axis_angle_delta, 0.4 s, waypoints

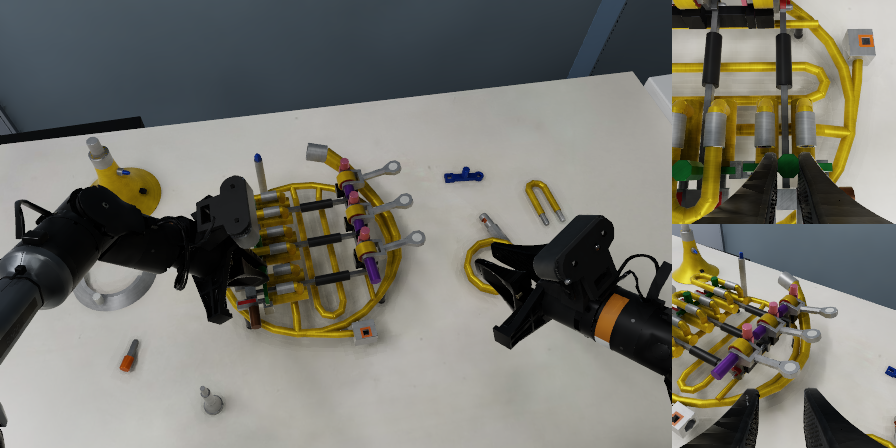R 266 -191 199, 76 49 -42, 54 -84 1, 24. L 341 80 122, 2 -60 -80, -100 -3 0, 11. Camera -5 37 736, 54 -9 -83, -17 -99 0

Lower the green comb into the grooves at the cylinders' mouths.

right rotation: 0.97 -0.11 0.23 0.1
left position: 0.1 0.1 0.0; rotation: -0.02 -0.50 0.87 0.6; gripper: 0.0
